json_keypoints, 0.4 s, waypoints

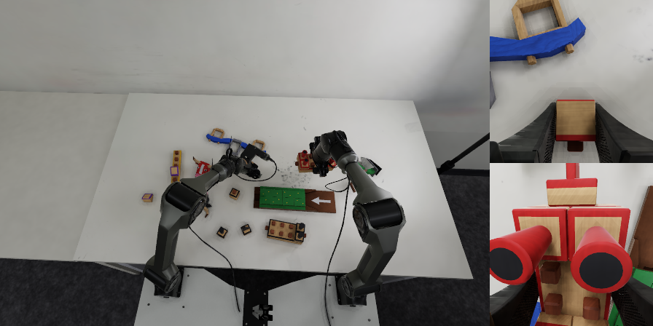R 416 -203 116, 22 2 -97, -97 -11 -22, 66. L 441 39 16, 42 -30 -85, -57 -82 0, 31. Camera -81 34 996, 48 3 -88, 4 -100 -1
{"right": {"points": [389.5, -204.5, 232.9, 457.9, -198.1, 125.6, 374.8, -207.1, 106.3]}, "left": {"points": [389.7, 74.5, 118.3, 425.9, 17.9, 15.7, 455.2, 59.6, 15.7]}}

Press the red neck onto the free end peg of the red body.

{"right": {"points": [389.6, -204.6, 233.0, 438.2, -200.4, 121.1, 394.6, -205.1, 111.1]}, "left": {"points": [388.1, 75.4, 130.7, 432.4, 31.8, 27.6, 444.0, 48.1, 27.6]}}
